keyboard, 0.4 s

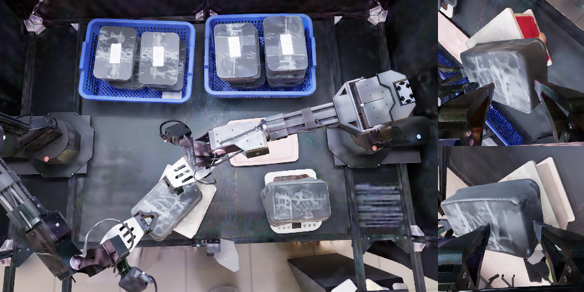R -95 786 59, -43 85 -30, 70 53 49, 56. L -169 767 -36, 45 84 29, -68 54 -51, 55. Camera 952, 1 98 20, 100 -1 0

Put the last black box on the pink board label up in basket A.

R> a2 f3 s2 x3 L> a1 f5 s1 x1
